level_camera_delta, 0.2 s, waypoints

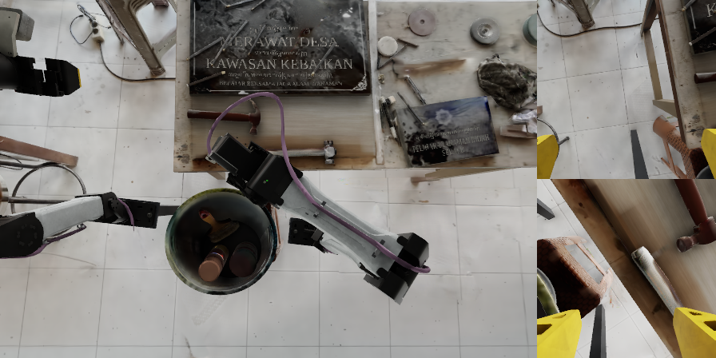R -30 647 109, -20 94 29, 51 -15 84, 59. L -420 500 267, 7 89 45, 99 -2 -12, 94. Camera 817, 4 99 11, 100 -4 0

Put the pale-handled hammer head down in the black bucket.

R587544554474448460501 L500500500500502501501
